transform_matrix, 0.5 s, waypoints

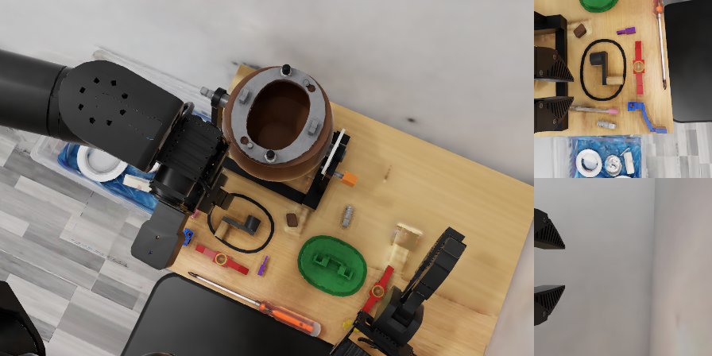R 383 -225 200, 86 -11 50, 47 -17 -86, 44. L 304 135 153, 10 -4 -99, 6 100 -3, 18. Camera 211 -4 884, 21 9 -97, 42 -91 0
right matrix: -0.180 0.474 0.862 0.383 -0.979 -0.171 -0.111 -0.225 0.095 -0.864 0.495 0.200; gripper: 0.044
left matrix: -0.993 0.060 0.101 0.304 0.057 0.998 -0.039 0.135 -0.103 -0.033 -0.994 0.153; gripper: 0.018

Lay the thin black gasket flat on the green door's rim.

left matrix: -0.993 0.117 0.003 0.305 0.117 0.993 0.004 0.153 -0.002 0.004 -1.000 0.042; gripper: 0.017
